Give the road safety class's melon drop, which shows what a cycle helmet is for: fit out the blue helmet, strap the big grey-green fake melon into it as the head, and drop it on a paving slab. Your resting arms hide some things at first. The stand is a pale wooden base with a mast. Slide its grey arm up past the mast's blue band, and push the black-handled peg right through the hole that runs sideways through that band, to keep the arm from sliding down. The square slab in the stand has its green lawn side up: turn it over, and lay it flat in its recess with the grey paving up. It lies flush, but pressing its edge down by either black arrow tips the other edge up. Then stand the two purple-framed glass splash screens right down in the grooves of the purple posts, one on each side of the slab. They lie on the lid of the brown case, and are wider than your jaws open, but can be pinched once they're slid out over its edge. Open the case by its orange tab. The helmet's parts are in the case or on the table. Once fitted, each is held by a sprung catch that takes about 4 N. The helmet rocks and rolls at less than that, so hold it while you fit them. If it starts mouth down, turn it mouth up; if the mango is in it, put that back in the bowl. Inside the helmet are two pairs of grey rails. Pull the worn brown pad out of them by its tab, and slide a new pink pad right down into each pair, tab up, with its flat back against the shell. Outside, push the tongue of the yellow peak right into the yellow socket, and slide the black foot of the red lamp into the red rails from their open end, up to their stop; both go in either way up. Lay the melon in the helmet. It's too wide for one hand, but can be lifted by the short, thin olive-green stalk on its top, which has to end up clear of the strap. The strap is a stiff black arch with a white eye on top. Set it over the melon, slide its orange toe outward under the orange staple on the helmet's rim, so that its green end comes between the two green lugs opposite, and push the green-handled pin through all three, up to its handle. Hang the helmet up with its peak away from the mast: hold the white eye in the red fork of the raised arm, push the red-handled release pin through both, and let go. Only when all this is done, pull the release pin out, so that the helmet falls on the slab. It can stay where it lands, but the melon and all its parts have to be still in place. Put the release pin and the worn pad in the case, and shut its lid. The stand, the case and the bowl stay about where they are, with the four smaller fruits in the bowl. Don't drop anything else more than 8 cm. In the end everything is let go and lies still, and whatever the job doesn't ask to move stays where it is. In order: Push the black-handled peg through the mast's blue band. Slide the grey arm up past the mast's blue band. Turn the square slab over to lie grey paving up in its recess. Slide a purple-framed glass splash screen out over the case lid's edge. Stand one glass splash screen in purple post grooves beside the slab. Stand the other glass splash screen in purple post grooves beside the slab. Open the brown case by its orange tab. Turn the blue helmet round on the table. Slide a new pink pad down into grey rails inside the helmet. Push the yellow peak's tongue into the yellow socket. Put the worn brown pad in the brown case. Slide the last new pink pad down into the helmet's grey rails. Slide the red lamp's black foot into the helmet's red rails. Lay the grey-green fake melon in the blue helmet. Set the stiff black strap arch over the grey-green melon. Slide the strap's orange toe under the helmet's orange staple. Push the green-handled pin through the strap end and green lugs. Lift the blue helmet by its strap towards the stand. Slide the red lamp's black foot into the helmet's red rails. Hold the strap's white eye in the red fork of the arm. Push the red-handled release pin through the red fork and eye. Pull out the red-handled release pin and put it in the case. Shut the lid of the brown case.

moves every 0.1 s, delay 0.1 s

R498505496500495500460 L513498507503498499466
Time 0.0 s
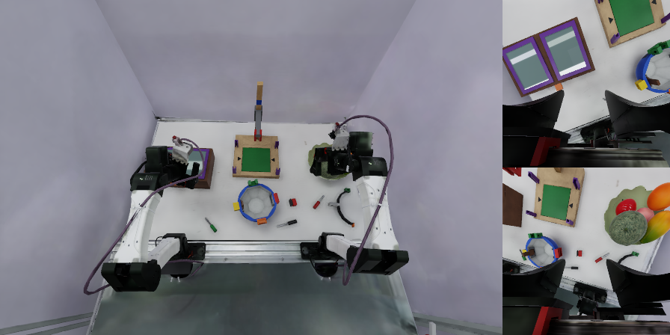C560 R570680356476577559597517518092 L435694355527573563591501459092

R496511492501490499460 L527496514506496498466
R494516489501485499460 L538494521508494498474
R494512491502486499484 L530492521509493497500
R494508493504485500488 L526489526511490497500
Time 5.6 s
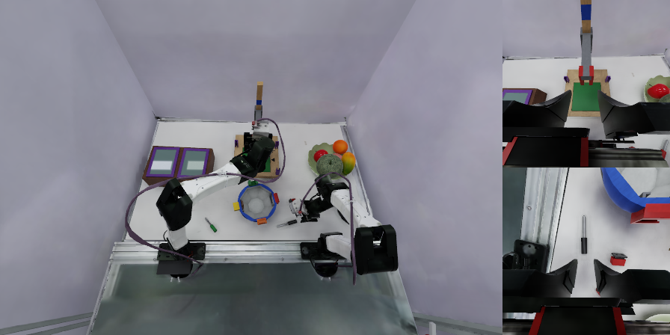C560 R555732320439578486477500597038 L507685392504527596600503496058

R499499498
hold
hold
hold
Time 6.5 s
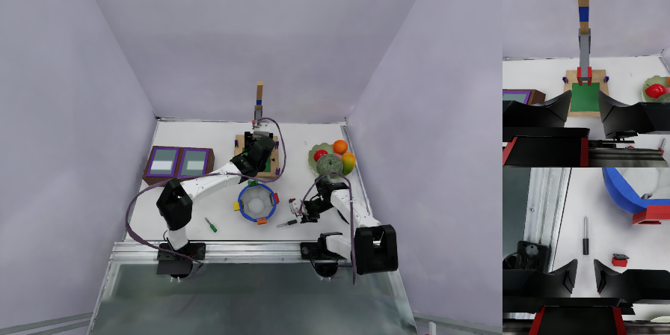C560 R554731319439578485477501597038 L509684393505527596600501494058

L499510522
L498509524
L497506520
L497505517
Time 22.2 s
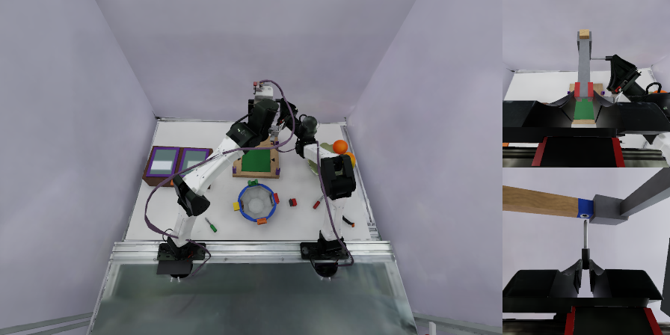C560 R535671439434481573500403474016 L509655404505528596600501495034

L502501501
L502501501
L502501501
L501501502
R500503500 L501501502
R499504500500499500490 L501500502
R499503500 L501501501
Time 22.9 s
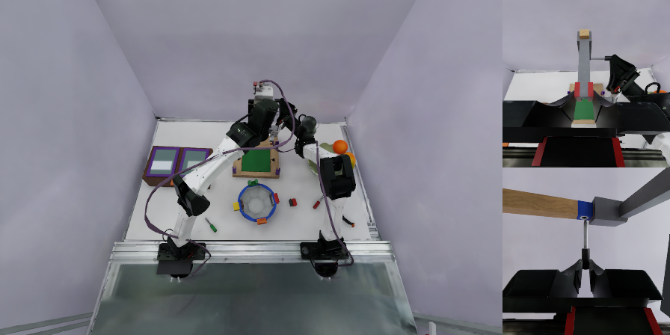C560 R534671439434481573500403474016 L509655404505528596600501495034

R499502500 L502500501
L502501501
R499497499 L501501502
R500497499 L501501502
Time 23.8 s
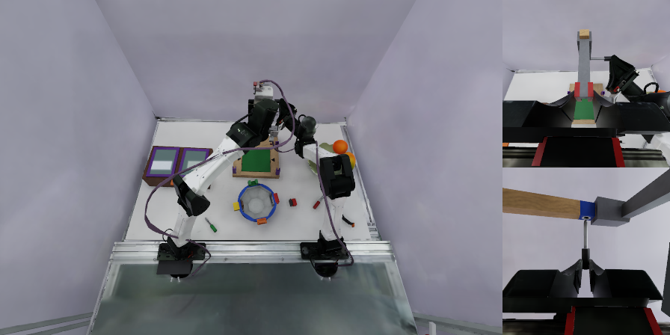C560 R534671439434481572500403474016 L509655404505528596600501495034

L501501502
L501501502
L502500501
R499501500 L502501501
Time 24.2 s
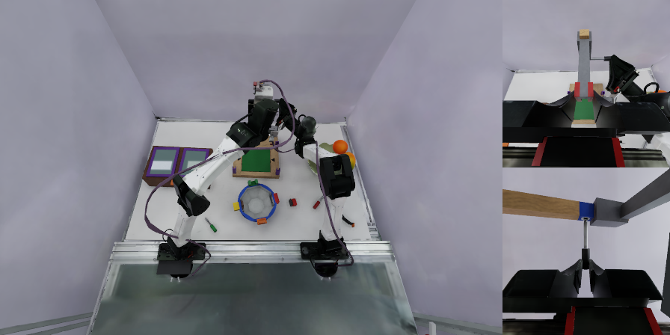C560 R534671439433481572500404474016 L509655404505528596600501495034

R498501501 L501500501
R497501501 L501501502
R496501500 L501501502
R495501500 L501501501
R494501500 L502501501
R496501500 L502500501
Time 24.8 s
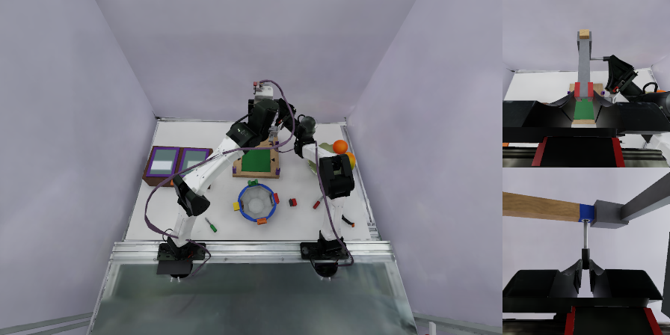C560 R532671439433480571500404474016 L509655404505528596600501495034

L501501502
L501501502
L501501502
L502500501
L502501501
L502500501
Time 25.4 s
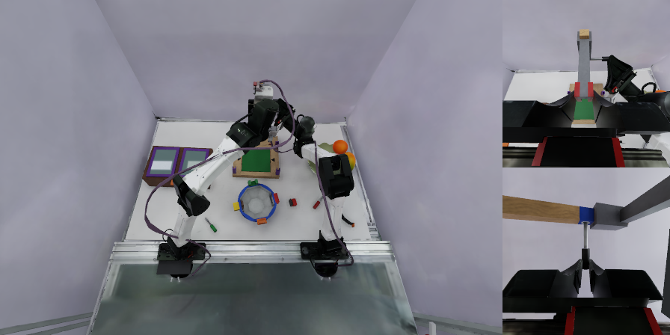C560 R532671439433480571500404474016 L509655404505528596600501495034

L501500502
hold
L501500502
L502500501
R496501500 L502501501
R492500501 L502500501
R488500501
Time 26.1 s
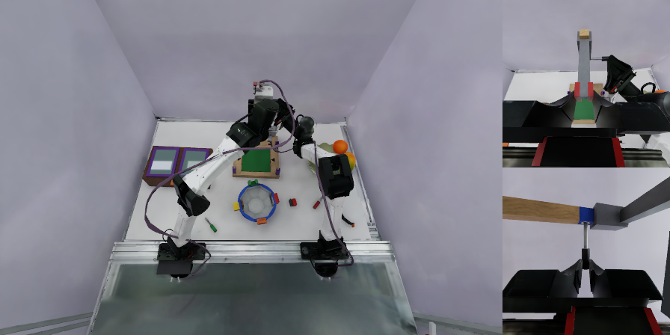C560 R531671439433480572500404474016 L509655404505528596600501495034

R485500501 L501501502
R485500501 L501501502
R485499501500499500490 L501501502
R485499501 L501501501
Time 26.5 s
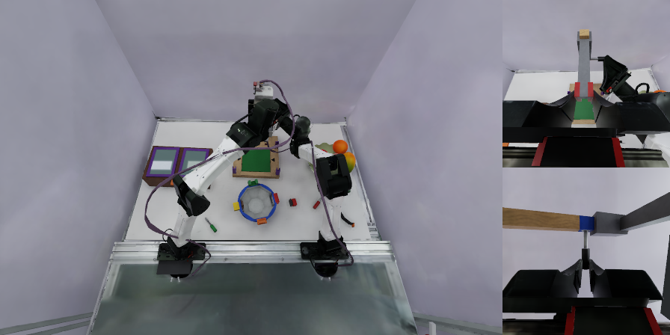C560 R527671439434480572500403474016 L509655404505528596600502495034

R484499501 L501501501
R484499501 L501501501
R484498501 L502501501
R486498500500498499490 L501501502
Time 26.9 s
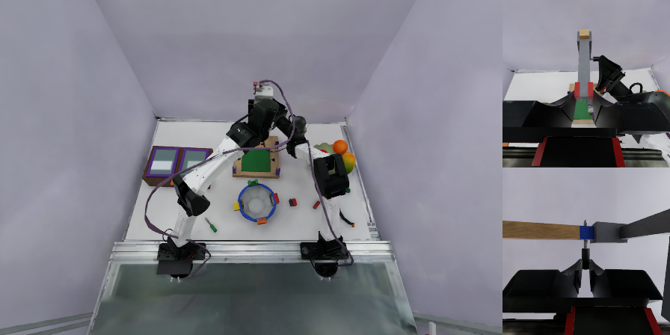C560 R522671439433480572501403474016 L509655404505528596600502495034

R487499499501497499490 L501500501
R488499497501496499490 L501501502
R487499496501496499490 L502501501
R486499495501495499490 L502501501
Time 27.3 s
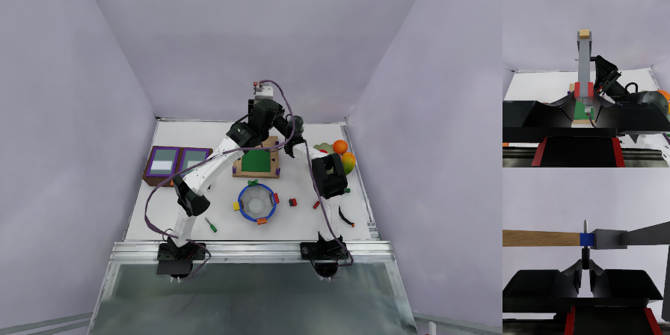C560 R520671439433480572500403474016 L509655404505528596600502495034

R483499494501494499490 L502500501
R481500493500493499490 L501501502
R480500492500493499490 L501500502
R482500492500493499490 L501501502
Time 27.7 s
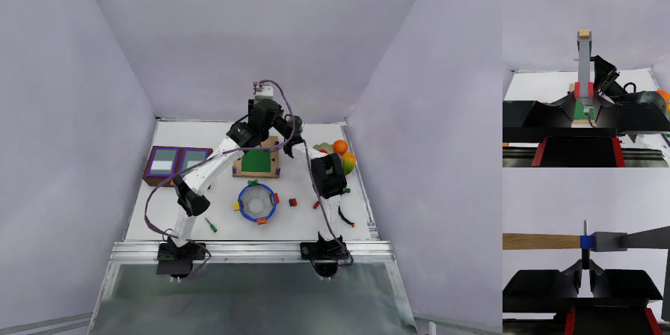C560 R519671440433480571500403474016 L509655404505528596600502495034

R482500492500493499490 L501501501
R486499494500495499490 L501501501
R489499496500496499490 L502500501
R492499497500497499490 L502501501
R494499498 L501500502
R497498499500498500490 L501500502
R499498500500499500490
R499498501 L502501501
R499498501 L502501501
L501500501
R499498500 L501501502
L501501502
L501501501
L502501501
L502501501
L501501502
R499499500500500500519 L501503502
R499499500500500500519 L501505502
R499499500500500500517 L502507501
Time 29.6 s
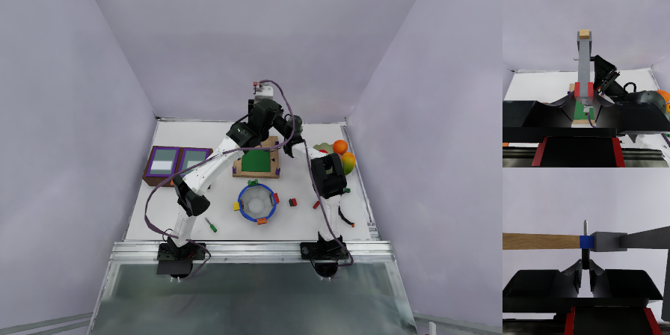C560 R519671440433480571500404474024 L509655404505528596600502495034

R500502500 L502509501
R500505500 L502506501501500500523
R500505500 L501502501502500500523
R500504500 L501502501501500500520
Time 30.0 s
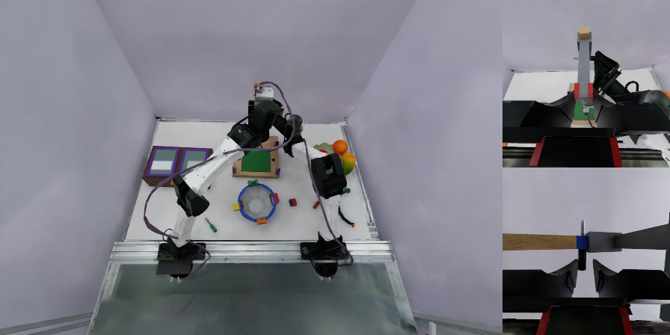C560 R519670440433479571501404473034 L510656405505527596600501495045

R500504500 L497510498498500502500
R500504500 L495515496496500504500
R500504500 L495515495495500505500
R500503500 L495505494497500503500
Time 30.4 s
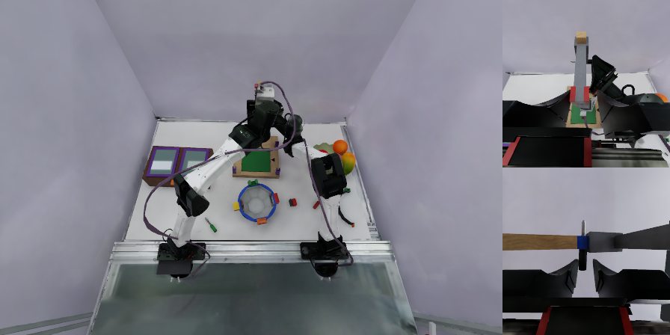C560 R519670440433480571501404473034 L511658406505525597600500495056

R514504495 L494496494
R529506491 L494495495
R530505490 L495494496
R540491487503500501500 L497496497
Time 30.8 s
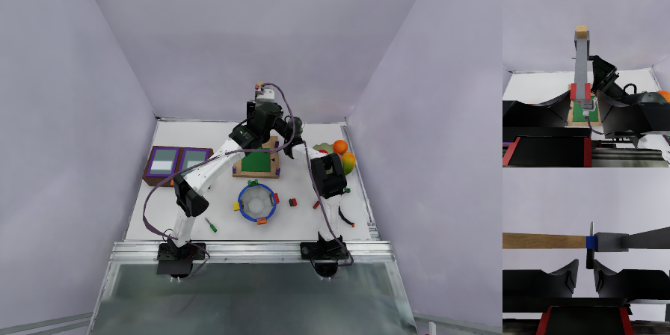C560 R520675438431482570499403475034 L510658405505527596600502494056

R548492489
R542491489
R529484488498501505500 L499499487
R514476487496500509500 L498496472499501500500
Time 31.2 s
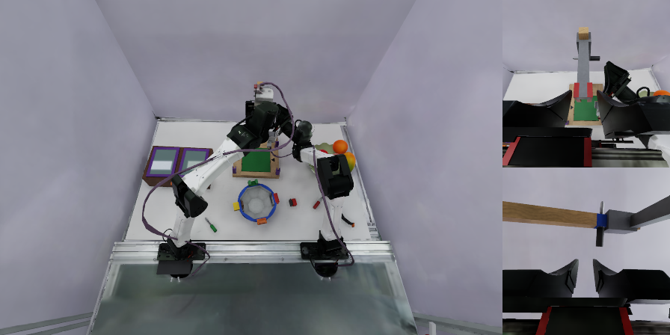C560 R532680437433486573498402479034 L509657405505527596600502494056

R506475485493500511500 L496494462
R505480485488500513500 L494495460498506502500
R506490487482501514500 L491502465497510505500
R506497488477502515500 L485518473494514509500
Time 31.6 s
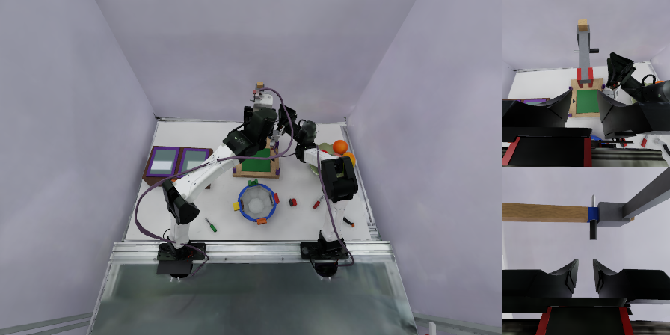C560 R534677434433487573505401486034 L507656394508529595599504490056

R507500488475503516500 L487529479492519512500
R507502488474503516500 L489536480491523512500
R507503487474504516500 L489537480491525512500
R506502490480503512500 L495526487495519507500
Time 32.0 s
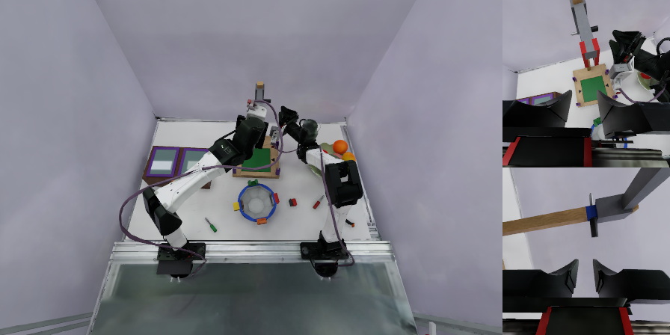C560 R535679431435495576517402508034 L500664385519540590595514474056

R506503490481503512500 L498522485496520505500
R505503490481503512500 L498523483497521505500
R505502490483503511500 L497524485497519505500
R505499489483503511500 L495525483497519504500
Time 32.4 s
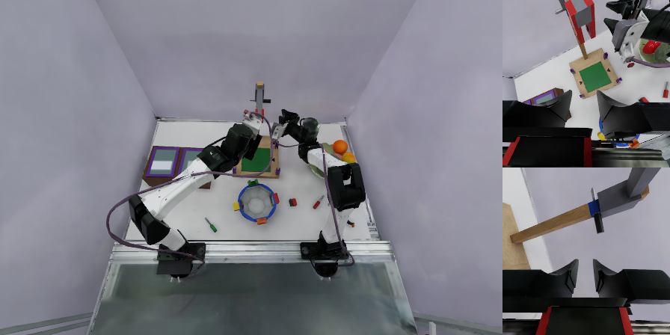C560 R535682429437503577527407526034 L495672378531548582588518456056

R505496489483503512500 L497523481498520503500
R505495489484503511500 L497526480497519503500
R506494490484503511500 L497527478497520503500
R506492490485503512500 L498527478498520501500
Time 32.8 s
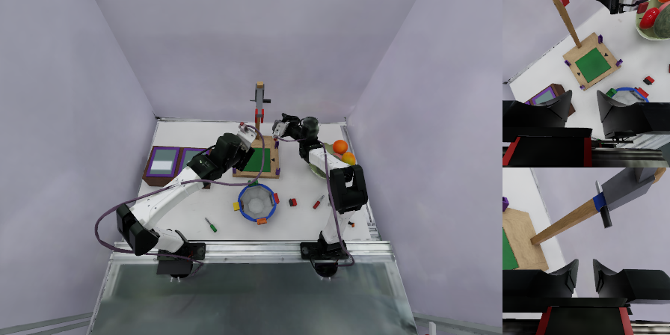C560 R536686427437512577534415541034 L489680370541554573579520442056

R506489491485503512500 L497530476498521501500
R506485492486503512500 L497531474498521501500
R506482492487503512500 L498529474499521500500
R507481493487503512500 L499529473499521499500
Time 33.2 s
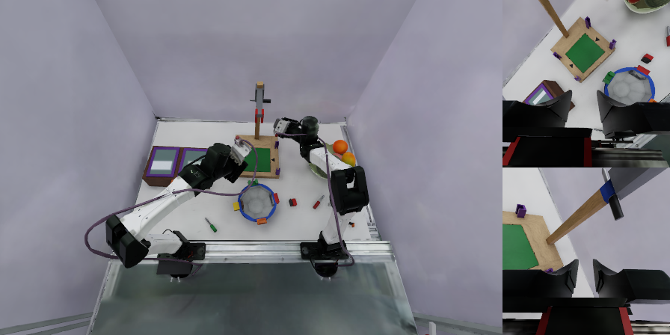C560 R535690424438520576542427554034 L484689361550559563567519428056

R507480494491502510500 L503521482499517498500
R507480494491502510500 L503521482500517498500
R507481493491502510500 L504522480500517497500
R506481493489502511500 L500531473499519498500
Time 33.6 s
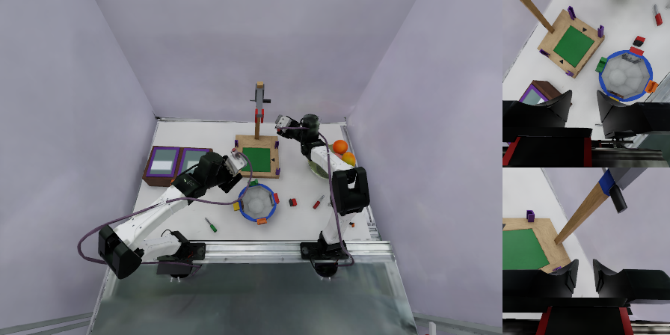C560 R536692422438527574548439563034 L481698353560561552554517418056

R506478494493501509500 L501524478499516498500
R506478494492501510500 L503522478499516497500
R506480493491501510500 L503523477499517496500
R507481492489501511500 L501531471499518496500
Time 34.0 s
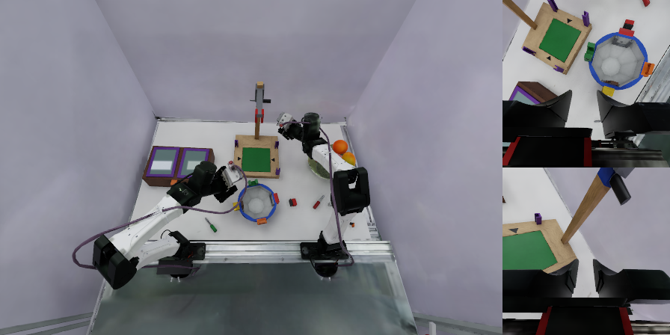C560 R536693421437531571553450569034 L478705344566562543543515411056

R506480494492501509500 L501525476499516496500
R506481494491501510500 L503523476499516495500
R505484493490501510500 L504523475499517494500
R504485493489501511500 L501530469499518494500
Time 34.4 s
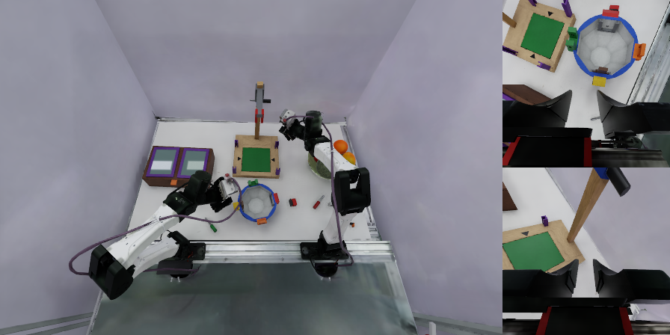C560 R537693419436534569557461572034 L476712337571561534534513407056

R505485494491501509500 L502525473499516495500
R505489493487502511500 L505513484500512496500
R505492492483502512500 L508502495500508496500
R506495491480502515500 L508501499499506497500
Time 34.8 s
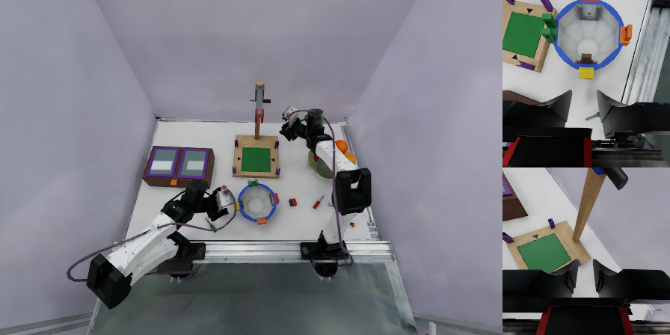C560 R537693417434537566560473575034 L474719330576560526524511404056

R506499490477502516500 L507502499499504497500
R506506488474501516500 L506502500499504498500
R505509487473501516500 L506502500499503498500
R504508487473501516500 L505503500499503499500
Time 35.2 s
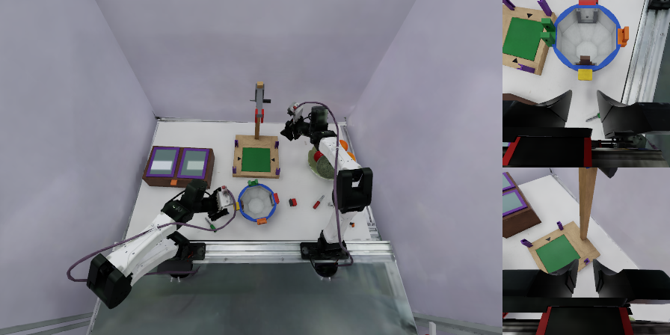C560 R539693415431541560564496577034 L475719330577558524522511403056

R503507486473501516500 L503502500
R503505486473501517500
R503505486473501517500
R502505485473501517500 L499502499
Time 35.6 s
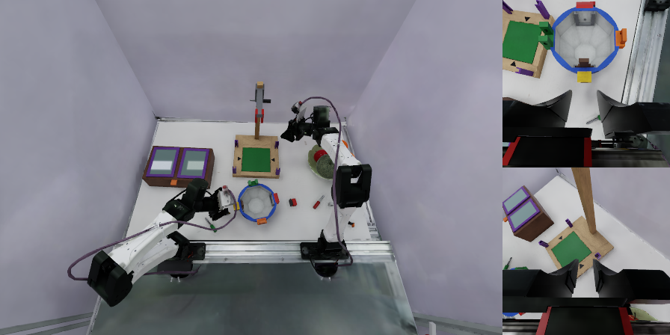C560 R540697412426545549564526572034 L476719330579557522519511403056

R502505485473501517500 L499502499
R501505485473501517500
R500506486473502517500
R499507486473502516500
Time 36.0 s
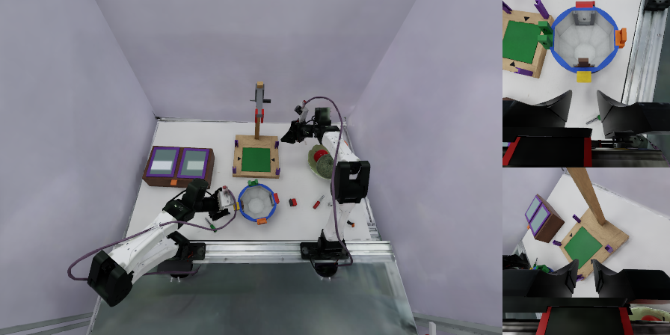C560 R540701409422546541561548563034 L476719330579558522519511402056

R498508487473502516500
R497510487474503516500
R496511488474503516500
R493516488474504516500
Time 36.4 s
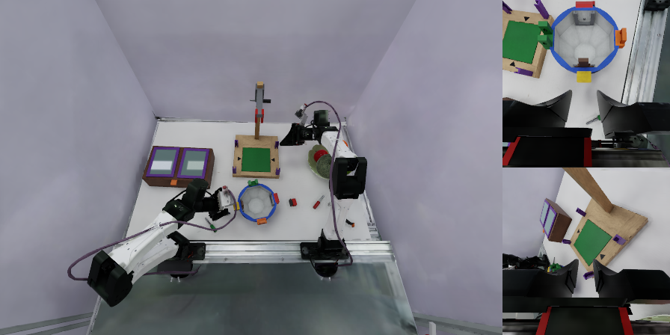C560 R539706406417546532555571544034 L476719330579558522519511402056

R491522487473504516500
R488530487473505515500
R486530490476504513500
R485525492481504511500
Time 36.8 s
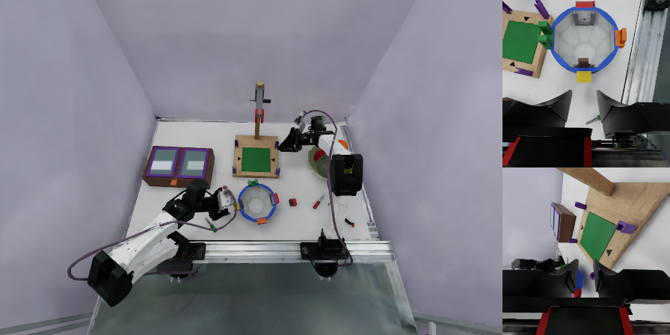C560 R537714404414544526550584523034 L476719330579558522519511402056

R488512496488502509500
R487508495491501508500
R488505497493500508500
R490508496493500507500
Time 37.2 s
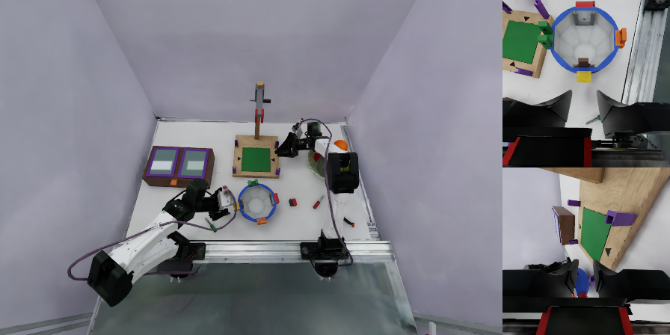C560 R534720403413543524546588509034 L476719330579558522519511402056

R491510495492500507500
R492509494493500506500
R492507494494500506500
R492505494495500506500
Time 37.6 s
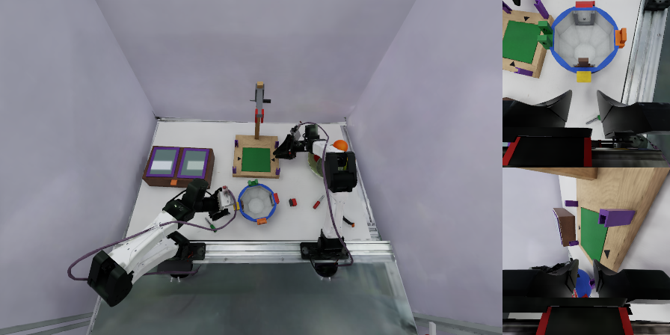C560 R532724403412541523543590502034 L476719330579558522519510402056

R492506495495499506500
R493505495495499505500
R495503495496498505500
R496500495497498504500
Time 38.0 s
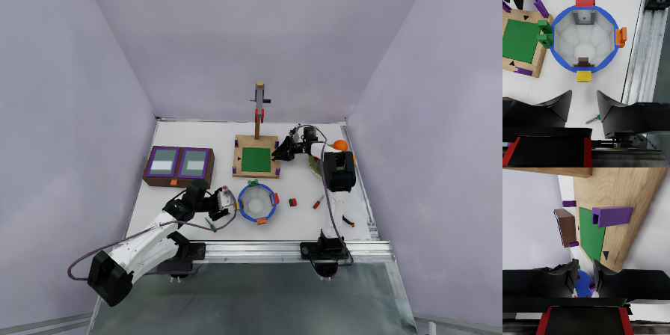C560 R531727402412541523541591497034 L476720330578558522520510403056

R497497495499498504500
R497497496499498504500
R497497496499498504500
R498498496499498503500
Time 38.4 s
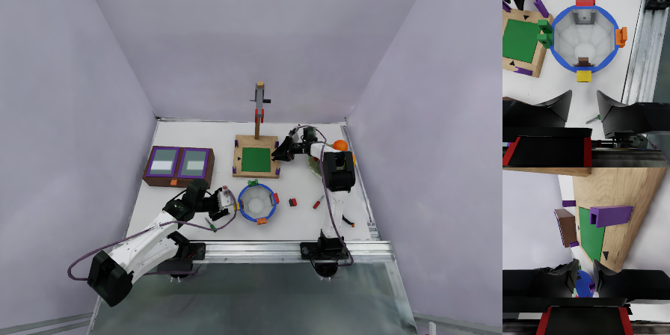C560 R530726402411540522540592497034 L476720330578558522520510403056

R499500496
R499501497
R500502498
hold
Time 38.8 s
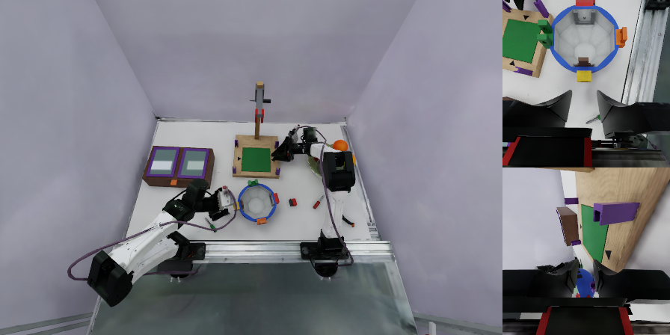C560 R530726401410538521538593497034 L476720330578558522520510403056

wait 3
L506504502
L513508504
L517511506
L519512507
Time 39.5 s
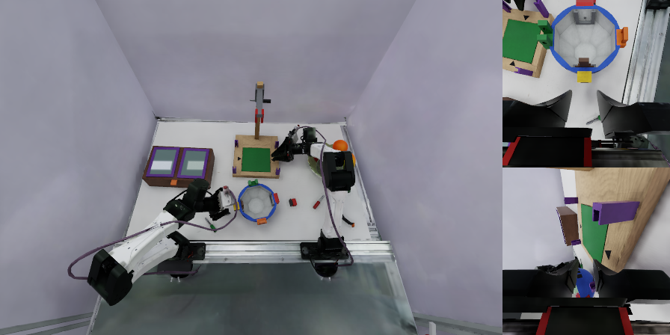C560 R530726401410538521538593497034 L478721330578559521519511402056

L516509508
L512503508502498497500
L511500508502498497500
L511501506501499497500
